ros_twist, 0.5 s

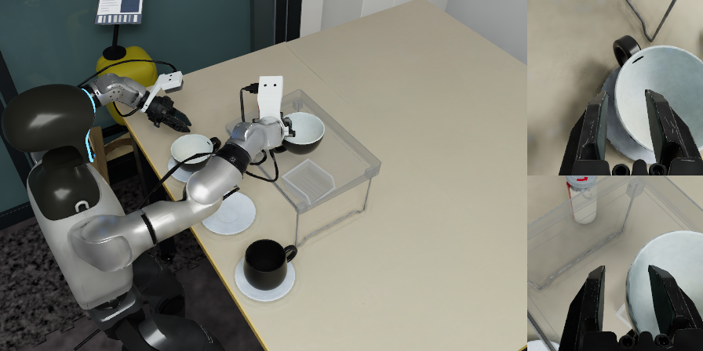R 463 34 205, 58 61 -53, 77 -62 13, 32. L 324 242 100, 63 -49 -60, -48 -86 20, 27. Camera -50 -730 1020, 36 58 -73, 85 -52 1

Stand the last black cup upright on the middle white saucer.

right_twist: {linear: {x: 0.001, y: 0.000, z: -0.002}, angular: {x: 0.01, y: 0.00, z: 0.00}}
right_gripper: {position: 0.000}
left_twist: {linear: {x: 0.000, y: 0.000, z: 0.000}, angular: {x: 0.00, y: 0.00, z: 0.00}}
left_gripper: {position: 0.027}
